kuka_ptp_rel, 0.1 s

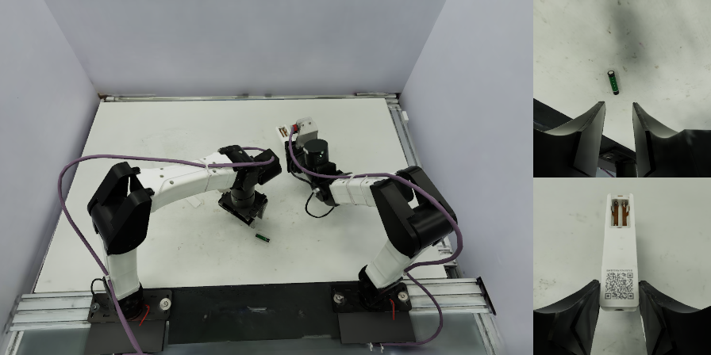R joints 25 93 39 33 9 1, 409 -139 101, 90 26 -35, 28 -96 3, 36. L joints -56 109 85 -65 -5 -108, 201 -9 81, 9 4 -99, 80 -60 5, 31. Camera -185 -26 867, 55 -2 -83, -4 -100 1

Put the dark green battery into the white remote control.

R: PTP_REL {A1 0.08, A2 0.02, A3 -0.03, A4 0.03, A5 0.19, A6 0.04}
R: GRIP(0.0)
L: PTP_REL {A1 -0.99, A2 0.59, A3 0.73, A4 -0.18, A5 -0.05, A6 -1.16}
L: GRIP(30.6)
